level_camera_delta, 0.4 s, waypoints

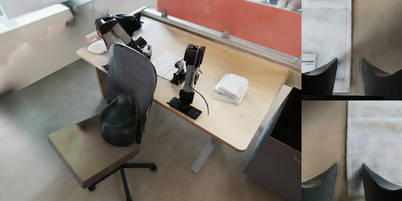R 156 945 1106, -74 35 57, 61 -1 79, 40. L -19 942 1233, 68 51 -53, -60 -2 -80, 40. Camera 965, 0 73 69, 100 1 0

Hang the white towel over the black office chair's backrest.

R500500500499501500460 L501500501501500500460
